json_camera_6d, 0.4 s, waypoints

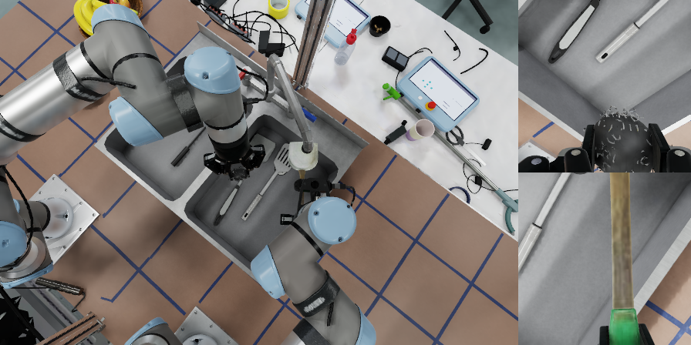R 120 135 717, 0 18 98, 100 5 -1, 22. L -49 3 637, 6 50 87, 99 -17 2, 40. Camera 976, -1 -18 -98
{"right": {"position": [0.120, 0.135, 0.717], "rotation": [0.052, -0.982, 0.184, 0.999, 0.051, -0.009], "gripper": 0.022}, "left": {"position": [-0.049, 0.003, 0.637], "rotation": [-0.156, -0.851, 0.501, 0.986, -0.167, 0.022], "gripper": 0.040}}

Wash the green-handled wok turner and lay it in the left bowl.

{"right": {"position": [0.020, 0.163, 0.676], "rotation": [-0.099, -0.978, 0.184, 0.995, -0.098, 0.017], "gripper": 0.000}, "left": {"position": [-0.050, 0.002, 0.637], "rotation": [-0.157, -0.851, 0.501, 0.985, -0.168, 0.022], "gripper": 0.000}}
